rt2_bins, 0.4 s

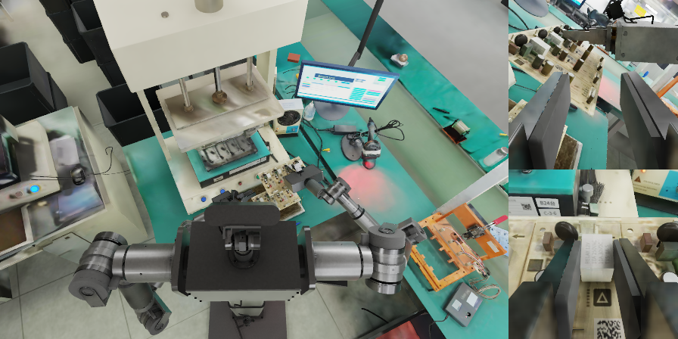R 499 -209 191, 76 34 -55, 42 -91 2, 15. L 355 -23 226, 51 -86 -5, -69 -44 57, 23. Camera -172 -17 1401, 48 -2 -88, -1 -100 1

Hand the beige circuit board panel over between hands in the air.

0 129 118 131 127 136 123 255 128 128 128 128 128 128 182
